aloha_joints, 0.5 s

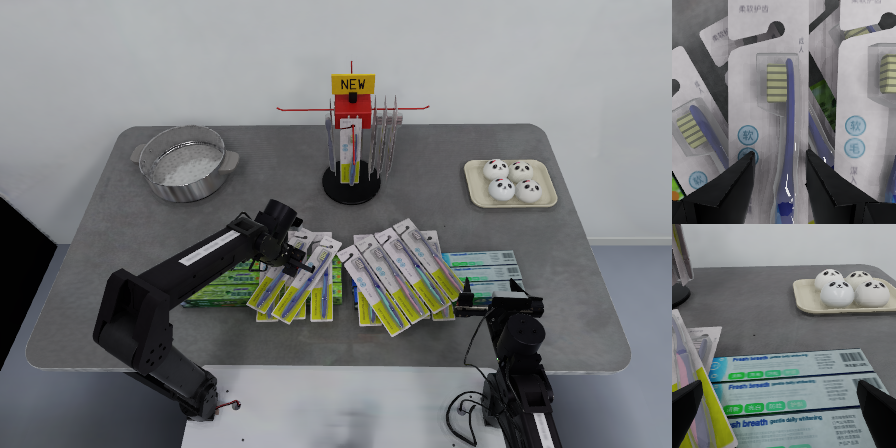R joints 3 2 0 -12 3 2, 239 -304 112, 97 -2 -26, -2 -100 -3, 92. L joints -28 89 60 -40 -1 -1, 305 144 75, 30 -15 -94, -45 -89 0, 30. Camera -153 3 918, 56 3 -83, 2 -100 -2
[-0.484, 1.551, 1.052, -0.706, -0.021, -0.013, 0.32, 0.060, 0.033, 0.007, -0.202, 0.054, 0.038, 1.00]

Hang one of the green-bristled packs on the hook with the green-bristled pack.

[-0.525, 1.482, 1.106, -0.773, -0.050, -0.070, 0.00, 0.060, 0.033, 0.007, -0.202, 0.053, 0.038, 1.00]
